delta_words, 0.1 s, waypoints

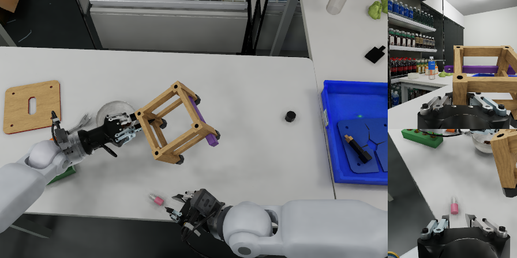R -62 841 205, -56 76 34, 54 2 84, 31. L -123 765 426, 91 2 42, 42 1 -91, 24. Camera 896, 0 89 45, 100 0 0

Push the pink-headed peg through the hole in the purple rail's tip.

R left 9 down 14 away 1 tipaway 0 close 1 L right 1 near 1 cw 1 close 24
